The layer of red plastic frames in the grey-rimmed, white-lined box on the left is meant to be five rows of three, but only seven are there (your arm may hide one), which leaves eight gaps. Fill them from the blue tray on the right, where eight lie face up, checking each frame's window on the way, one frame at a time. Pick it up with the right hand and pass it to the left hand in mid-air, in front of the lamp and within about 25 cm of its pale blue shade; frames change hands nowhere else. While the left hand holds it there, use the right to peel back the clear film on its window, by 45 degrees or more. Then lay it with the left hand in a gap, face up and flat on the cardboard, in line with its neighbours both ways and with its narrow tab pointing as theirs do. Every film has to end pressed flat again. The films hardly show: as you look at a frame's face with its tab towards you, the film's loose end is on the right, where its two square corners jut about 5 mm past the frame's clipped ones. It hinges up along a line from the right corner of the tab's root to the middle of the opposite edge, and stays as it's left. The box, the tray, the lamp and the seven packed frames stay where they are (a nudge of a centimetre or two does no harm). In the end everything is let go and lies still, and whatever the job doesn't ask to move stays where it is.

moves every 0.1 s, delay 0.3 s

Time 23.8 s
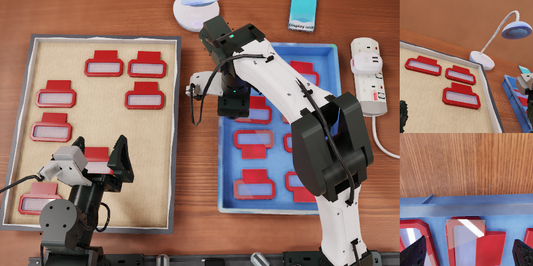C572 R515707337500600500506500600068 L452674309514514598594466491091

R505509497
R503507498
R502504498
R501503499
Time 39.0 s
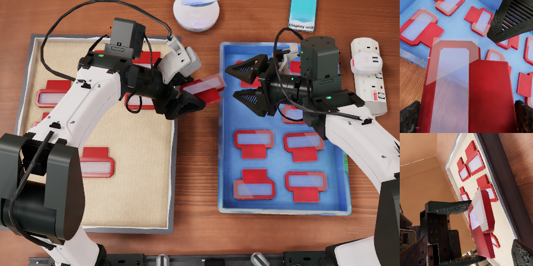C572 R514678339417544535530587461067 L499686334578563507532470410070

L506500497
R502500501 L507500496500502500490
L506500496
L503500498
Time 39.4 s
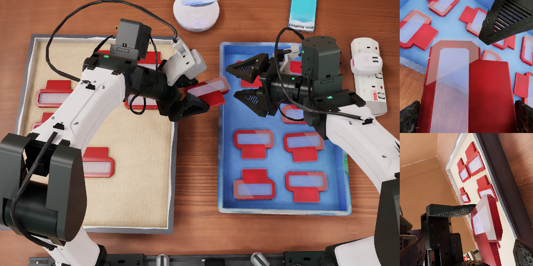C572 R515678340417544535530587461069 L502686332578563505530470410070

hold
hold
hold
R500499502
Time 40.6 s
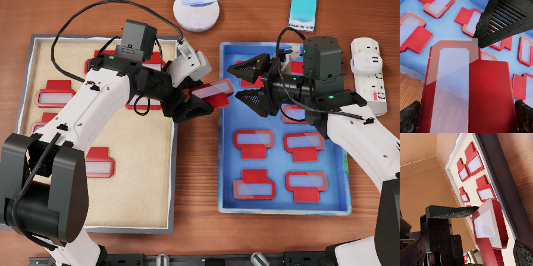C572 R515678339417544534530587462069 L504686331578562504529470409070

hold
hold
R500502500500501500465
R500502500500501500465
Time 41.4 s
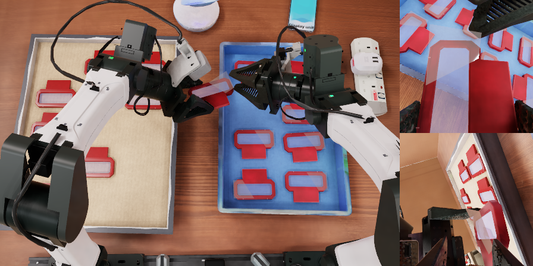C572 R515678340417544535530587462035 L504686331578562504529470409070

R499500497499500500489
R499499496499500500489
R502496494499500500485
R506492493500501500489
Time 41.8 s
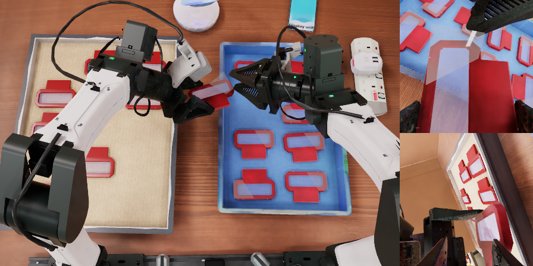C572 R515678340417544535530587462030 L504686331578562504529469409070

R506489493501500500488
R505487494502500500492
R500489491501504497500
R495490489500509493500
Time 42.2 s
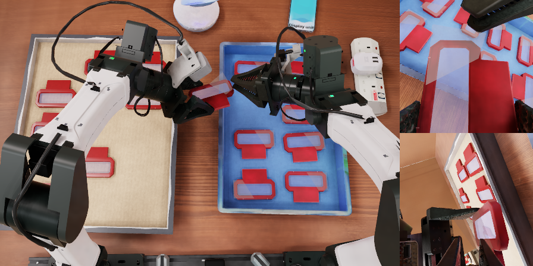C572 R516678339418545534530586460013 L504686331578563504529469409070

R490491485498515488500
R487496482495519485500
R495502490496517487500
R505505500497519487500
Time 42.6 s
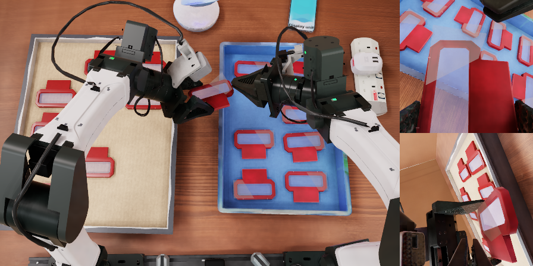C572 R514674337420548537532585459005 L504686331578563504529469409070

R510506505497520486500
R503503509499516489500
R498496516503511494500
R496495518504508497500
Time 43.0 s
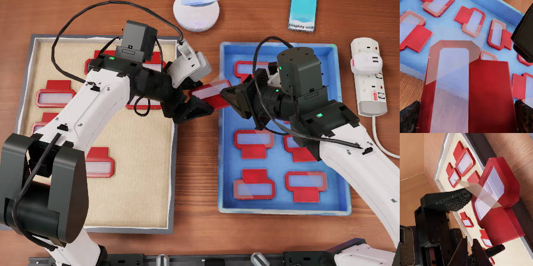C572 R510675331432560542537577449005 L504686331578563504529469409070

R495502515502506497500
R495505512501504497500
R495503511502503498500
R494500511502502499500
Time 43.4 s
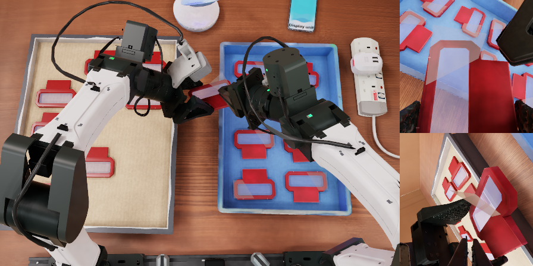C572 R509676333439564547537575445005 L504686331578563504529470409070

R494501510502502499500
R494501510
R496500508502502498500
R498499506502502498500
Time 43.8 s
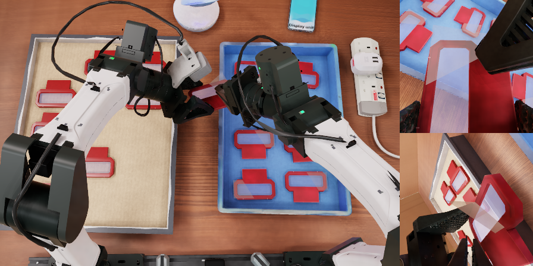C572 R508678335441565547537574444005 L504686331578563504529470409070

R499497505
R499498505
R499498504
R499498504
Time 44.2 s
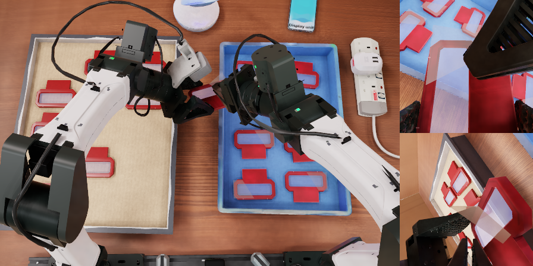C572 R507679336441565548537574444005 L504686331578563504529470409070

R499498504
R500499503
hold
hold
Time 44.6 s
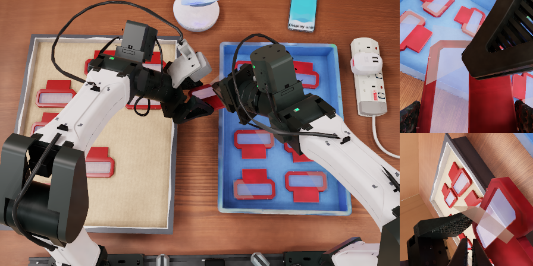C572 R506678337442565549537575445005 L504686331578563504529470409070

hold
hold
R504500503499501500533
R508500505499502500533
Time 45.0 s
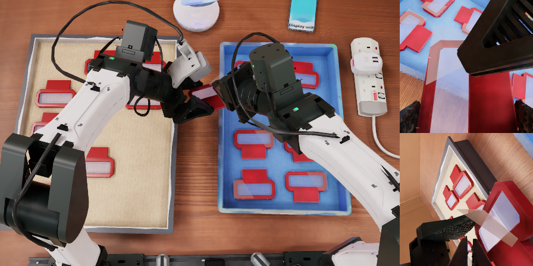C572 R506678338443565550537575445005 L504686331578563504529470409070

R516500510499505501516
R523501513499507500500
R522501512499506500500
R518501510500505500500
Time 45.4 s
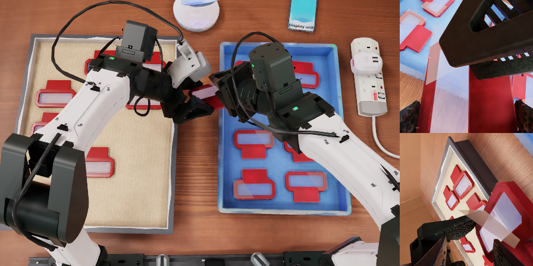C572 R507678338443565550537575445037 L504686331578563504529470409070

R512501506500503500500
R509501504
R513501506500503500539
R518501509500505500539
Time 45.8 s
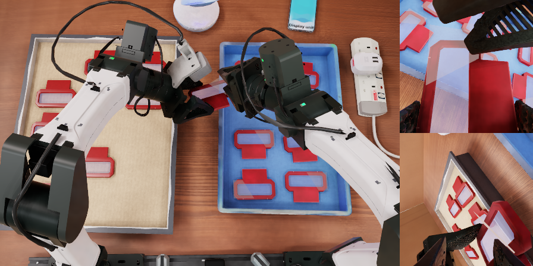C572 R511678341445565553534575443037 L503686331578563504529470409070

R524504509498506499519
R525505509498507499500
R525507505494507498500
R526508502491507496500
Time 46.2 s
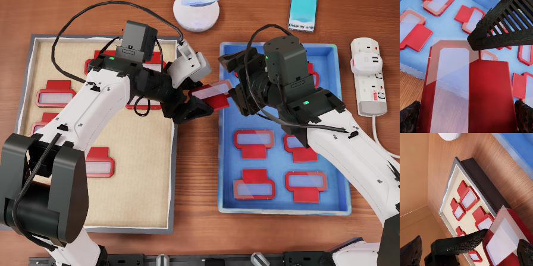C572 R513677343446563555532576443075 L503686331577563504529470409070

R530511496485508494500 L500499500500496500490
R533510493483509493500 L499499500500492501490
R537511490484510493487 L496500498498486502490
R540513489486510494487 L494503497496482504490
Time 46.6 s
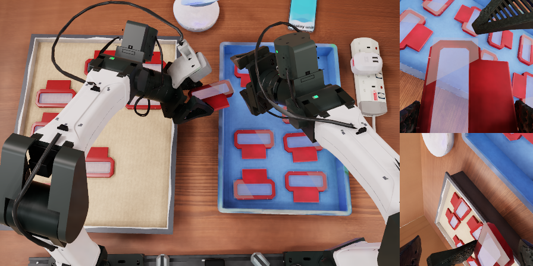C572 R520679343451570552531570435076 L503686331578563504529470409070

R538513489488508494493 L493507497494481505490
R539513487489508494500 L492509497493480505490
R539512486489507494500 L490510498493479505490
R542513484489506493500 L489510498494479506490
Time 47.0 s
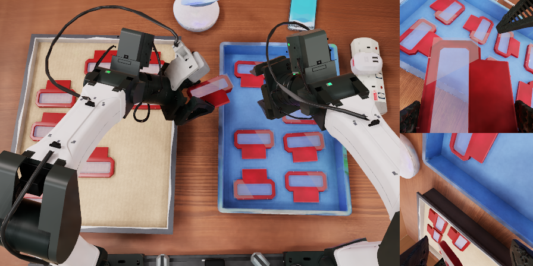C572 R530684338462583540529552420064 L503684331577562515538474411070

R532509489493504495500 L490509500495483505490
R532510488493504494500 L489509500495482505490
R535514483491505493500 L487509500495481505490
R542517480489506492500 L485509499496480505490
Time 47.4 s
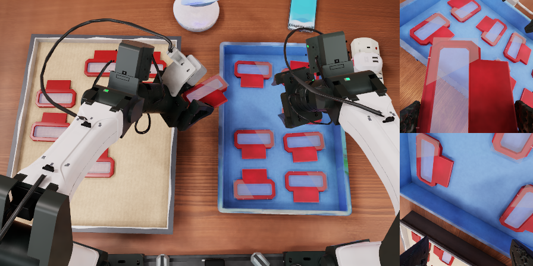C572 R543689332471591530524538411064 L501684330571564527554474420070

R533515484491504494500 L487507501497483504490
R534518481489505493500 L484509500496481504490
R536521477487506492500 L482510499496479505490
R538521476486506491500 L481509498497479505490
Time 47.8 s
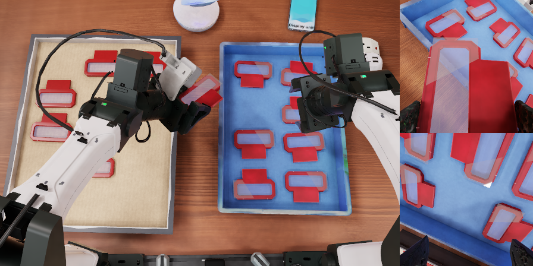C572 R552691329477594525521530407064 L499684330566566536565474428070

R537520476484508489500 L476507498497475505490
R536520476482509487500 L471508497497472506490
R531521483485509487500 L465508496497469506490
R525520490489509489500 L461508496498468507490
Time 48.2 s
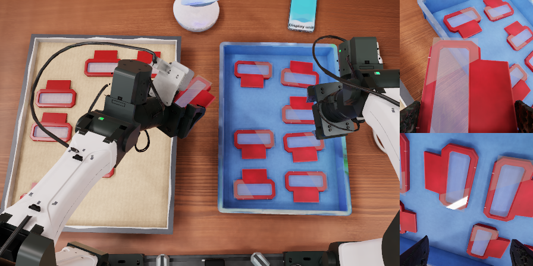C572 R561695324486598514517516403064 L495684329558568545576475440070

R518520493493507492500 L456508495498466507490
R513520494496505495500 L453509494497466507490
R509515494498504497500 L450510492497466507490
R507513488496503499500 L448509492498466507490
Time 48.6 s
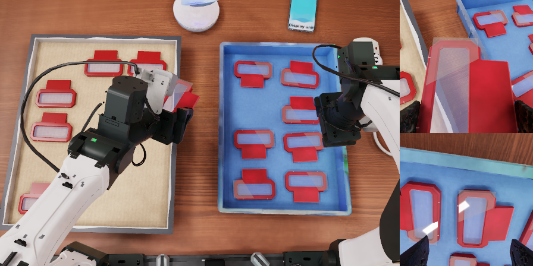C572 R568702319497600499512500401064 L486684327543570557589478460070

R506510486495503499500 L445509490498465507490
R506509487495503499500 L444508490498465507490
R506508487495503499500 L442507490499465507490
R506508487495503499500 L442506490499465507490
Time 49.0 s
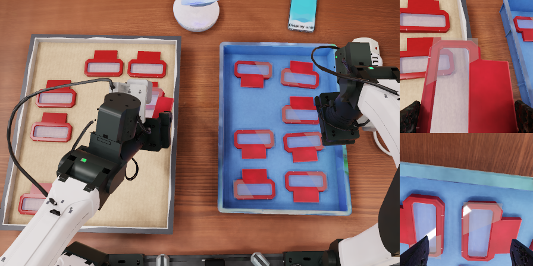C572 R570704320500600501510501401064 L474685323523573565597482486070

R505506490496502500500 L441506488499465507490
R503504493 L442506488499465507490
R502502496 L443507487500465508490
R500501498 L445508486500466508490
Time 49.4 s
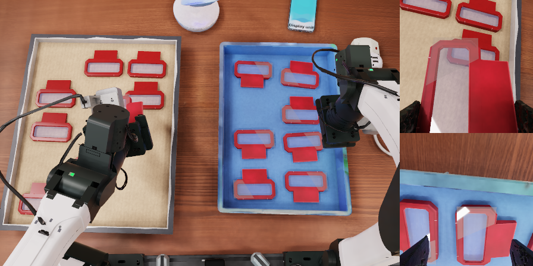C572 R571706318500600498508498400064 L457685319497575567597487519070

L446510485499466508490
L448510485499466508490
L452512485499466509490
L454515485498466509490
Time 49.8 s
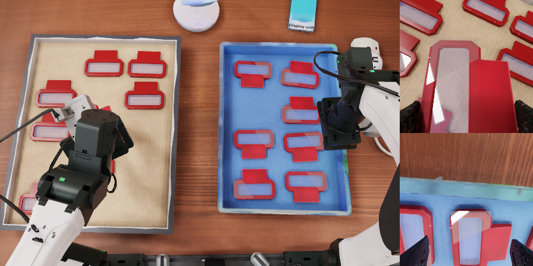C572 R571707318500600497507497400064 L445686317478574563590490543070

L457518484498465509490
L459517484499465509490
L462516485499466510490
L464514486500466510490
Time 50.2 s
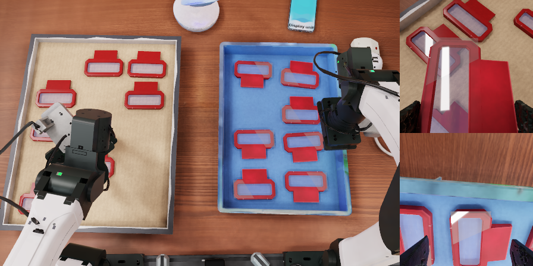C572 R571707318500600497507497400064 L433689314458574553574494567070

L467510488501466511490
L470504492503466511490
L474497498506466511490
L477495500507467512490
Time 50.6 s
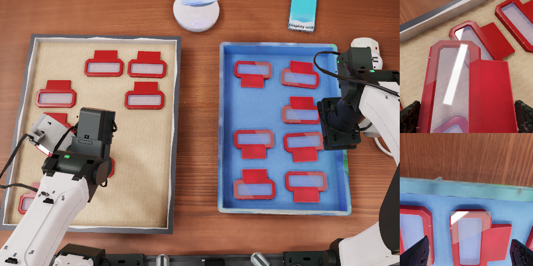C572 R571707318500600497507497400064 L423698308440574530549504587070

L481497502508469512490
L483500502508472512490
L486498504508480511490
L488498505507487510490
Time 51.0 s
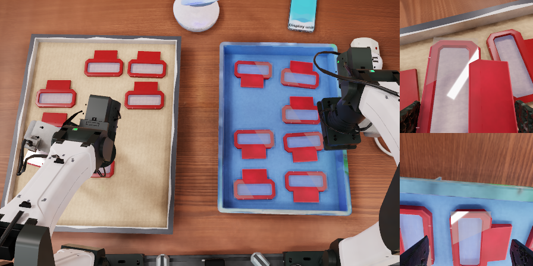C572 R571707318500600497507497400064 L419699306431572511524508597070

L490499504505492509490
L490502503502495508490
L490503503501496508490
L490502502500497508490
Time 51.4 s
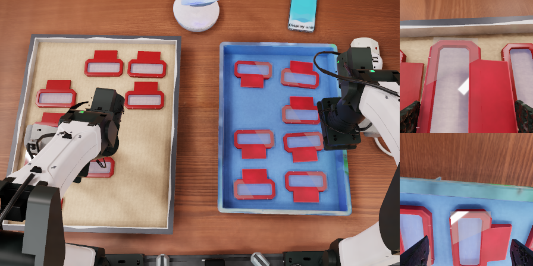C572 R571707318500600497507497400064 L417701305428569501506504600070

L490501502500498508490
L490500502500498508490
L490500500499498508490
L490500499499498508490
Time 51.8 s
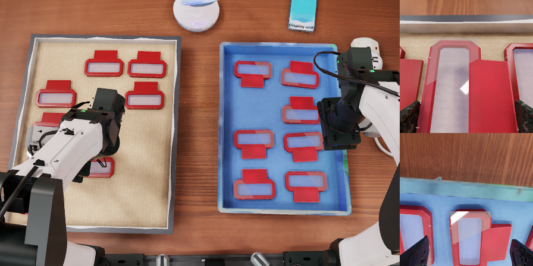C572 R571707318500600497507497400064 L417703306427569500503503600070

L491499500499499508490
L490499499499499508490
L490499498498499508490
L490499498498499508490
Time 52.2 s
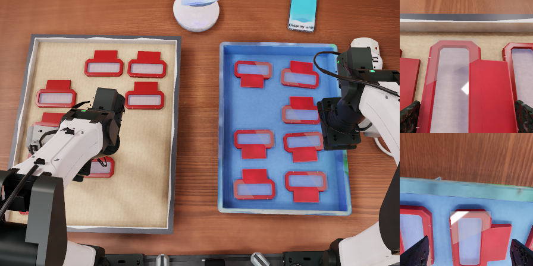C572 R571707318500600497507497400064 L417703306427569501503502600070

L492499498498499507490
L494498499499499506490
L496498499500499504490
L498498500
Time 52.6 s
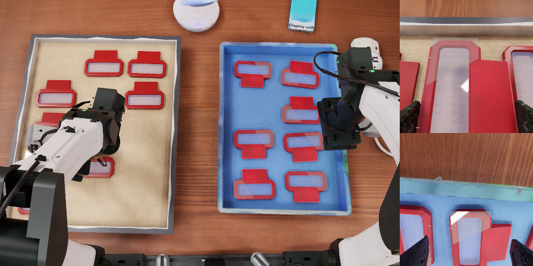C572 R571707318500600497507497400064 L416703306425567500502503600070

hold
hold
hold
hold
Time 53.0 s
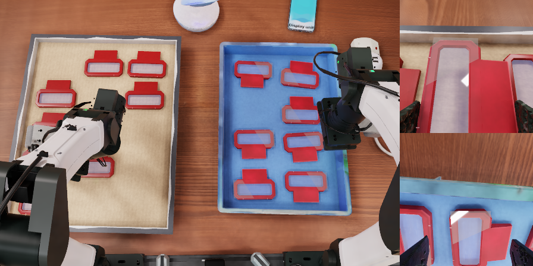C572 R571707318500600497507497400064 L414702306422563499502503600070

R500505500 L500503498
R500510499 L499506496
R500517497 L498510494500500499490
R499521495 L498511493
R499520493 L499510493
R499517494 L500509494
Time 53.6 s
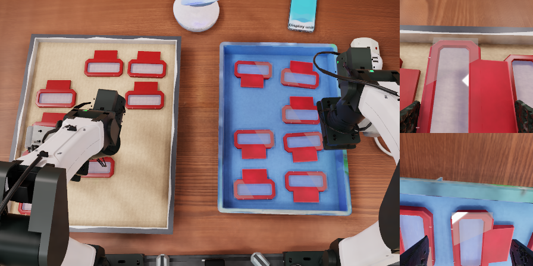C572 R571708318500600498507498400064 L414703306422563500501502600070

R499514495 L499509494497501499490
R499511495 L500507495498501499490
R499511495 L500507495497501499490
R500512496 L500507496497502499490
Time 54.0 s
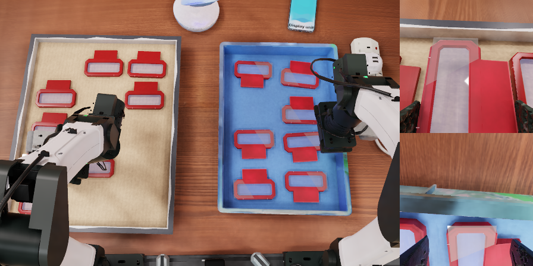C572 R571713318500600497507497400064 L414705305422563500500500600070

R499513495 L501508497497502499490
R499511494 L500507496497502499490
R499508495 L501505496497501499490
R499505496 L501504496497501499490
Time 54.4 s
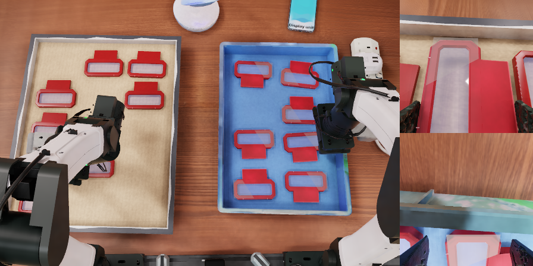C572 R571716318500600497507497400064 L413707305423563500500500600070

R500505496 L501503497497501499490
R500504496 L501503497498501499490
R499504496 L501503498
R499503496 L501503497498501499490
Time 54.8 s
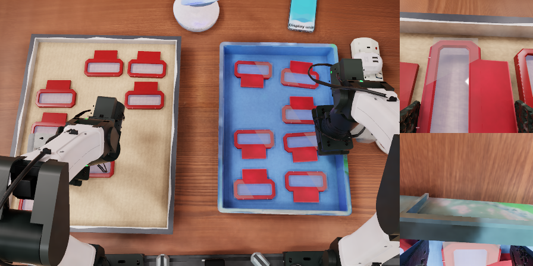C572 R571717318500600497507497400064 L413708305423563500500500600070

R500502498 L501502498498501499490
R500502497 L501502498
R500502498
R499502497
